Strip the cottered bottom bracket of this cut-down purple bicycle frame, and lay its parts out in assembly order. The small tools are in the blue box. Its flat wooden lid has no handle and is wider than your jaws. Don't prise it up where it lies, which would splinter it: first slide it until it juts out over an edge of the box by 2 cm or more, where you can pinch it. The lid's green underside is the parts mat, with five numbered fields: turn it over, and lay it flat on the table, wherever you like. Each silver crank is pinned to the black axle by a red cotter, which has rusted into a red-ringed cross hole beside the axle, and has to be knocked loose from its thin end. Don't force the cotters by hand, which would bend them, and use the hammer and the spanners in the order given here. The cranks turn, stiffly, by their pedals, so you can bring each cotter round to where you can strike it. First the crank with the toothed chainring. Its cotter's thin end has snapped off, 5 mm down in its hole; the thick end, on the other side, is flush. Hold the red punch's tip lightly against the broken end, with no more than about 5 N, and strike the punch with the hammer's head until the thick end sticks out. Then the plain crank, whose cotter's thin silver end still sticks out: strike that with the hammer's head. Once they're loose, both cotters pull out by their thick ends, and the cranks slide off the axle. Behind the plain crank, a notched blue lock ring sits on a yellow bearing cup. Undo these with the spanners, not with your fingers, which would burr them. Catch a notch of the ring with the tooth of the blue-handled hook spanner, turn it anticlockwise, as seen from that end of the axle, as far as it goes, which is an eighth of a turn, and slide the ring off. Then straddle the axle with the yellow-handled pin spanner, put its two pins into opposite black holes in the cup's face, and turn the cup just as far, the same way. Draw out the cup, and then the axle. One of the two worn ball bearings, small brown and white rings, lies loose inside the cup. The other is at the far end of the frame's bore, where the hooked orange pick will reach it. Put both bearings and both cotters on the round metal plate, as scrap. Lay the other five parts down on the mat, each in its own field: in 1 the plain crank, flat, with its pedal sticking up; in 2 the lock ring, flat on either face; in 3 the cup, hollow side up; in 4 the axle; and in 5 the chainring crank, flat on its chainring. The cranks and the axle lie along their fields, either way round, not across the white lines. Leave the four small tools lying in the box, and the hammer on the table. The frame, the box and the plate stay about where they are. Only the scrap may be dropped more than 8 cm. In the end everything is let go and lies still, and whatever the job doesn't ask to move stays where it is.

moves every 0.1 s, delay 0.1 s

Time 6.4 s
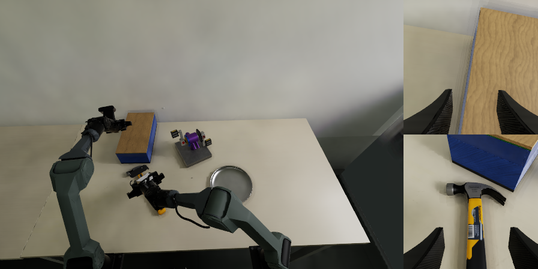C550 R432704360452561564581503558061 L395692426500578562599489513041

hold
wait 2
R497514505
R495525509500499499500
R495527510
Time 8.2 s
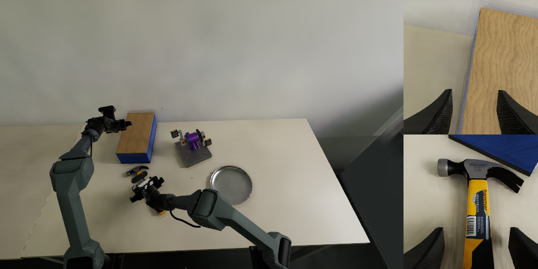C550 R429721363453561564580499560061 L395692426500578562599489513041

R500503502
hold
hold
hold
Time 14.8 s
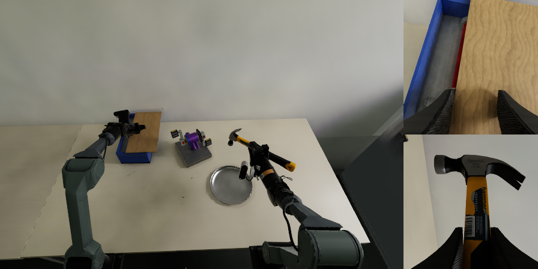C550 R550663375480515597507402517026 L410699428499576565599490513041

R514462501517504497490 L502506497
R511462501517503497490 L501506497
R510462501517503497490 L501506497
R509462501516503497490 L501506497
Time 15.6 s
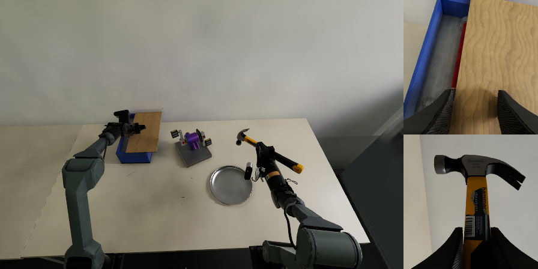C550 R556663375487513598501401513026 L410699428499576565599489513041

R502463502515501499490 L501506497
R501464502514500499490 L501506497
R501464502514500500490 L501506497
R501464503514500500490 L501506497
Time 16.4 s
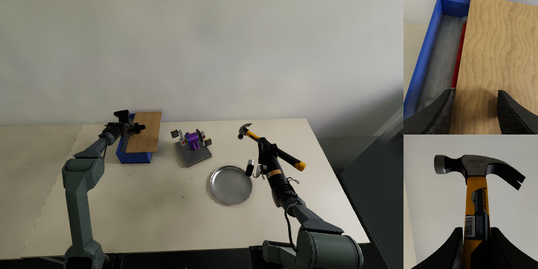C550 R557654375488501599501400501026 L410699428500576565599489513041

R499498500 L501506497
R500501500 L501506497
L501506497
L501505497
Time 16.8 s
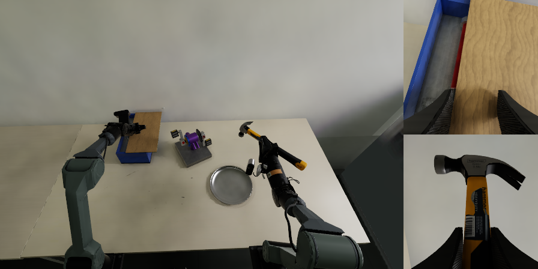C550 R557653376488499599501400500026 L410699428500576565599489513041

L498499498
L494492498499499500500
L492486498
L490480499
L488474501
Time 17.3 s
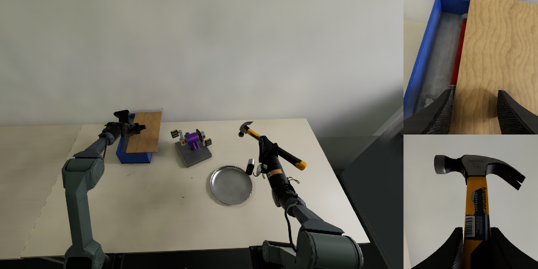C550 R557653376488499599501400500026 L410699427500577563599489513041

L486469503503499500500
L497466497508506503500
L507464492513512507500
L513462488517516509500
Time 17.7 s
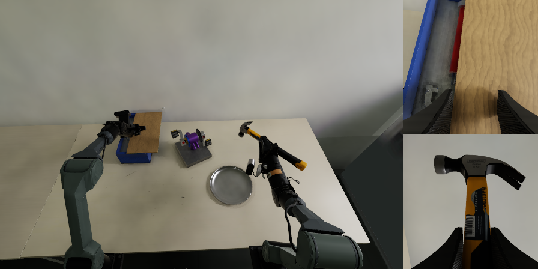C550 R557653376488499599501400500026 L411699423502581559599491509041

L518461489520517510500
L518462489521517511500
L515463490521515511500
L514464492522514512500
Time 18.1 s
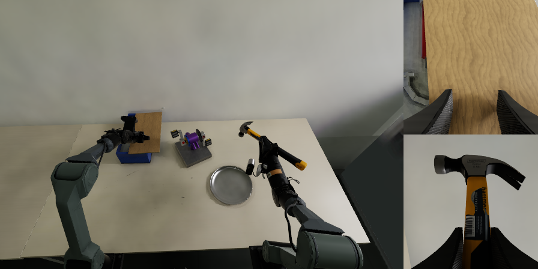C550 R557653376488499599501400500026 L420697414508576564599502486041

L514466493522514512500
L514467494522513513500
L514468495522514514500
L513469495523513515500
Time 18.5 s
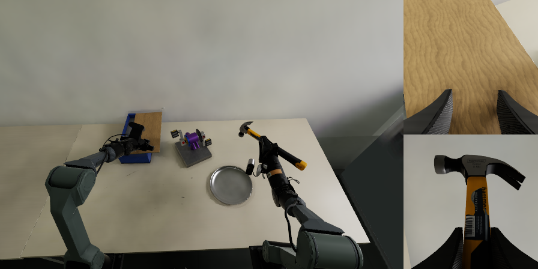C550 R557653376488499599501400500026 L429696406512569572592519466041

L513469495523512516500
L511470495522510516500
L509470494522509516500
L506471493521508516500
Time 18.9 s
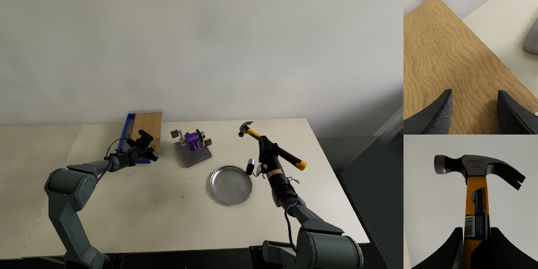C550 R557653376488499599501400500026 L436696400514562577581538455041

L504473492521507517500
L502476492520507517500
L500478492519506518500
L498480494518505518500
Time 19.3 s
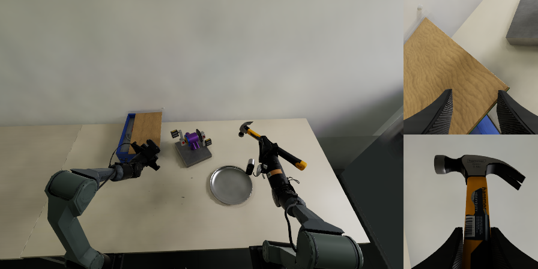C550 R557653376488499599501400500026 L440697393513555583561561450041

L496479497519504519500
L494479500519503519500
L493482502519502519500
L492487504517502520500
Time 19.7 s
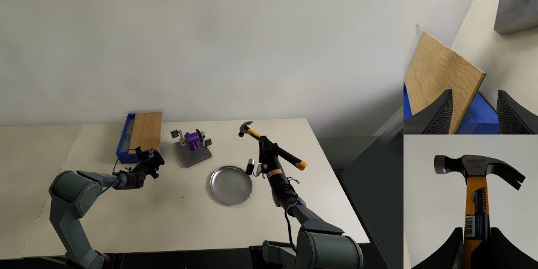C550 R557653376488499599501400500026 L441698388509547588540579453041

L492489506516501520500
L492489508515500519500
L492488509514500516500
L493487510513499514500
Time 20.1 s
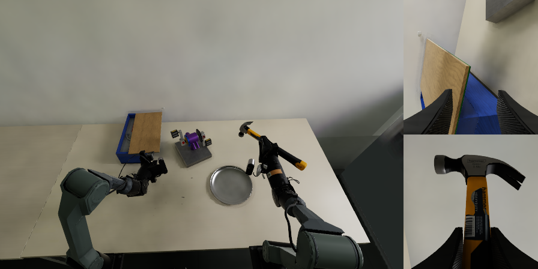C550 R557653376488499599501400500026 L441701387504542591518589458041

L493487510513499512500
L494487510513499512500
L494487510512500512500
L494485509511499509500
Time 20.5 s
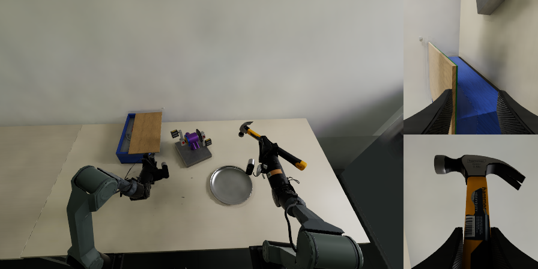C550 R557653376488499599501400500026 L440703387500538592504592462041

L494483510510498504500
L494481510509498500500
L495480510508498498500
L495480510508498498500
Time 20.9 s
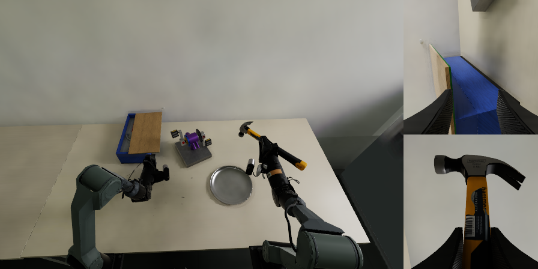C550 R557653376488499599501400500026 L440704386499537593497593463041

L495480510508498498500
L496482509507498498500
L497486507505499498500
L498489506503499498500
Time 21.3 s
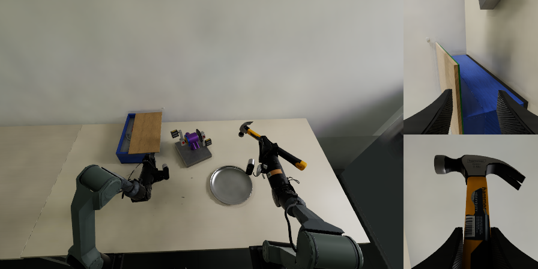C550 R557653376488499599501400500026 L439702388498532595497595467041

L500492505
L501494503
L501498501
hold
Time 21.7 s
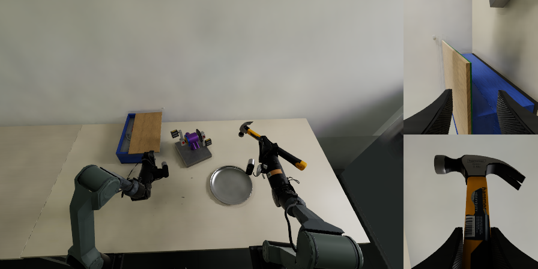C550 R557653376488499599501400500026 L439700389498531595499595469041

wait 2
L501501512501500500500
L501502523502500500500
L501504520
L501509518499500501500
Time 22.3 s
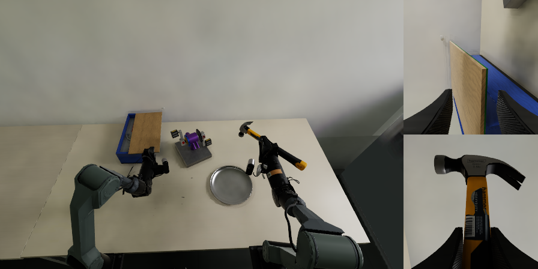C550 R557653376488499599501400500026 L439697395498526597501597474041

L502512517499500502500
L502512518
L501512511
L501512509
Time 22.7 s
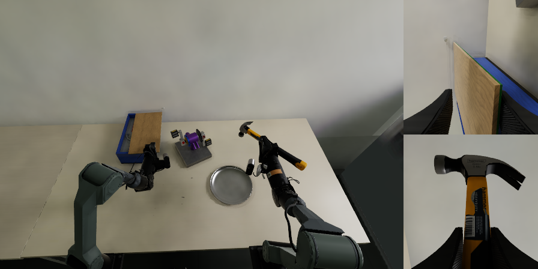C550 R557653376488499599501400500026 L439697401497524597501597476041

L501512508498501502500
L501511509
L501511508
L502511508498500501500
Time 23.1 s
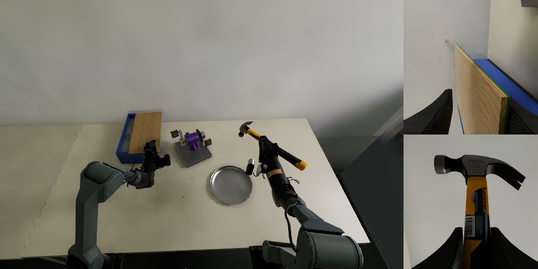C550 R557653376488499599501400500026 L439698404497523597501597477041

L502512507
L501512507
L500512504498500502500
L499512501497500502500
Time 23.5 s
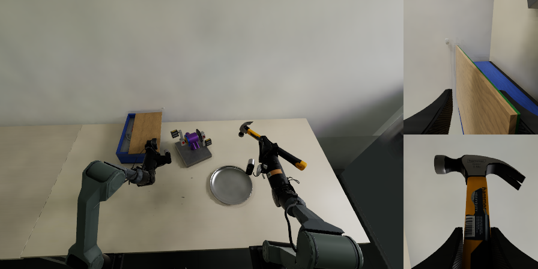C550 R557653376488499599501400500026 L440698406497522597501597478041

L500512499497501502500
L500510499498501502500
L500510499497501502500
L500510499497500502500
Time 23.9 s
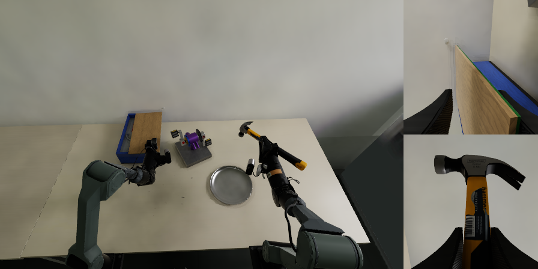C550 R557653376488499599501400500026 L440698407497523597501597477041

L500509499
L500506499
L501503499
hold
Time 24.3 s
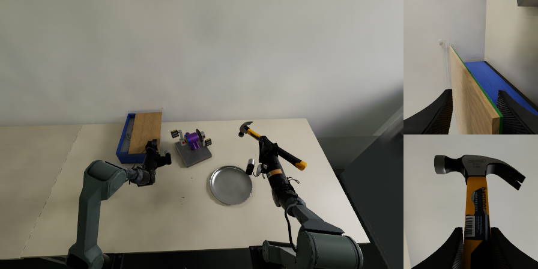C550 R557653376488499599501400500026 L440700407497525597499597475041

hold
L499500500500500499460
L499500500500500499460
L500500500500500499475
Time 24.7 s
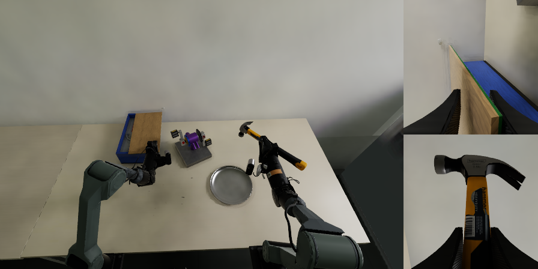C550 R557653376488499599501400500026 L440698407497521598499598479012

L501507498497500500489
L500524493491501500495
L499524493491501500495
L499523494491501500495
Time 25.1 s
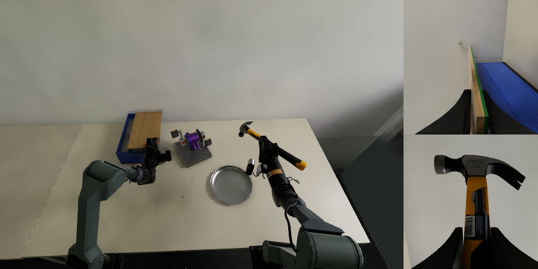C550 R557653376488499599501400500026 L440694409497516599500599484006

L500512494492501500495
L500502494493501500495
L500490495494500500495
L500481495495500500495
L499477495497500500495
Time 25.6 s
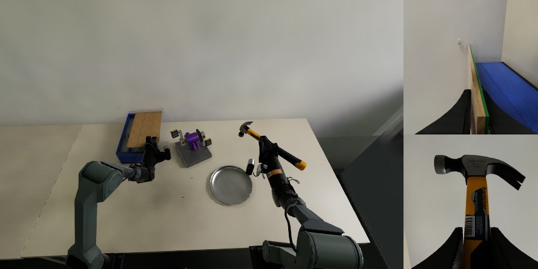C550 R557653376488499599501400500026 L440691408497520598500598480006

L499475496
L499480497
L499486498
L499489498
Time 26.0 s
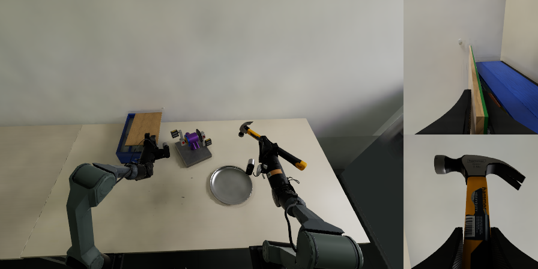C550 R557653376488499599501400500026 L440688407498525597500597475006

L499489499503499501495
L499490499503499501495
L499490499503499501495
L499490499503499500495
